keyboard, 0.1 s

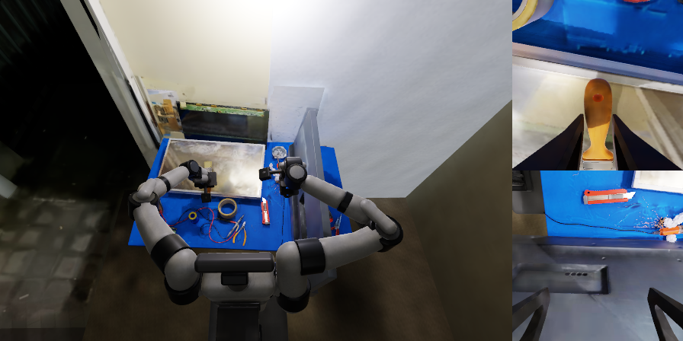R 120 915 500, 0 100 0, -2 0 100, 89. L -234 1147 632, -2 97 22, -99 0 -11, 25. Camera 1247, 0 85 53, 100 0 0

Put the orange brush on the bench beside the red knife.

L> a1 s1 x25
